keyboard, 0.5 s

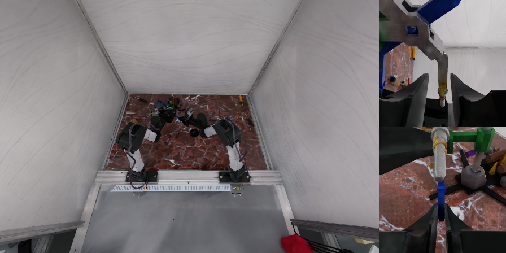R -58 868 588, -87 6 50, 50 -3 87, 8. L -102 795 606, 39 -1 92, -4 -100 0, 25. Camera 964, 1 86 51, 100 -1 0

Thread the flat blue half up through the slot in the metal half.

R> x8 L> d1 s1
